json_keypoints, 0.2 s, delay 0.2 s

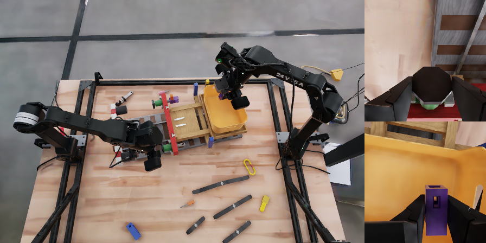R 185 -168 192, 2 28 -96, 94 33 12, 18. L 0 83 100, 11 -49 -87, 98 22 0, 38. Camera -315 -10 1017, 43 1 -90, -1 -100 -1
{"right": {"points": [182.5, -201.5, 307.0, 167.2, -173.8, 189.7, 202.4, -161.4, 194.1]}, "left": {"points": [-12.8, 141.3, 204.2, 28.6, 88.9, 100.5, -27.8, 76.4, 100.3]}}

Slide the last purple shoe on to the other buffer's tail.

{"right": {"points": [164.2, -173.1, 315.5, 153.6, -142.7, 199.5, 172.6, -136.6, 201.1]}, "left": {"points": [-12.9, 141.4, 204.1, 10.1, 84.9, 100.3, -9.4, 80.6, 100.2]}}
